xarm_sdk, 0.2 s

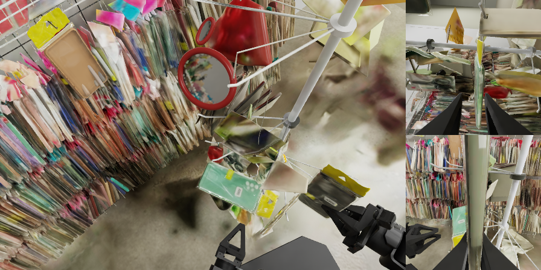R 222 -162 713, 87 47 -13, 47 -88 0, 10. L 269 10 558, 67 -74 6, 0 -9 -100, 28. Camera 186 153 1380, 41 -17 -90, -39 -92 0
right.set_servo_cartesian([221.6, -162.1, 713.0, -178.5, -82.6, 26.7])
right.set_gripper_position(84)
left.set_servo_cartesian([268.8, 10.3, 557.5, -86.3, -3.3, -137.7])
left.set_gripper_position(235)

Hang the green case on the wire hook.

right.set_servo_cartesian([221.6, -162.0, 713.0, -178.4, -82.5, 26.7])
right.set_gripper_position(0)
left.set_servo_cartesian([276.4, 3.5, 552.8, -86.5, -3.1, -138.3])
left.set_gripper_position(234)
